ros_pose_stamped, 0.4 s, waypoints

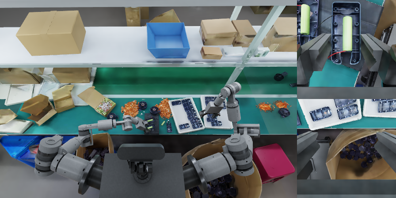R 407 -469 296, 2 2 -100, -2 -100 -2, 74. L 429 -15 51, 15 -44 -88, -94 -33 0, 43. Camera -162 -30 1439, 54 1 -84, 0 -100 -1
right_pose: {position: {x: 0.4074, y: -0.4694, z: 0.2956}, orientation: {x: -1.000, y: 0.008, z: -0.012, w: 0.012}}
right_gripper: {position: 0.0742}
left_pose: {position: {x: 0.4294, y: -0.0148, z: 0.0514}, orientation: {x: 0.792, y: -0.562, z: 0.195, w: 0.141}}
left_gripper: {position: 0.0426}

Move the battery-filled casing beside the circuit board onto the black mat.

right_pose: {position: {x: 0.4084, y: -0.4714, z: 0.2966}, orientation: {x: -1.000, y: 0.008, z: -0.012, w: 0.012}}
left_pose: {position: {x: 0.4294, y: -0.0192, z: 0.0521}, orientation: {x: 0.789, y: -0.565, z: 0.194, w: 0.142}}
left_gripper: {position: 0.0374}
